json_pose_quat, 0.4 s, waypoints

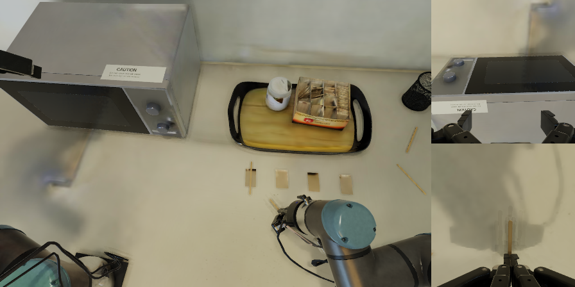R 273 -100 36, 23 23 -95, -69 72 1, 3. L 375 466 430, 49 1 -87, 0 100 1, 88. Camera 96 4 778, 44 14 -89, 17 -98 -8
{"right": {"position": [0.273, -0.100, 0.036], "rotation": [0.150, -0.367, 0.916, 0.066], "gripper": 0.003}, "left": {"position": [0.375, 0.466, 0.430], "rotation": [0.252, 0.002, 0.968, 0.005], "gripper": 0.088}}

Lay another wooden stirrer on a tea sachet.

{"right": {"position": [0.388, -0.097, 0.022], "rotation": [0.189, -0.044, 0.981, 0.009], "gripper": 0.000}}
